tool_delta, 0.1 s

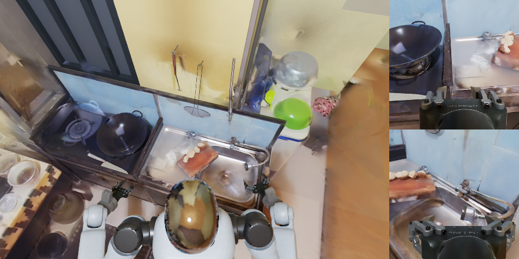R 303 1214 449, -23 55 81, 92 -13 36, 102. L -383 1220 424, 25 61 76, 94 5 -35, 51. Camera 1498, -1 85 53, 100 2 0

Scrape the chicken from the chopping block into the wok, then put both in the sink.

R506470523503506476500 L493458513493494520487
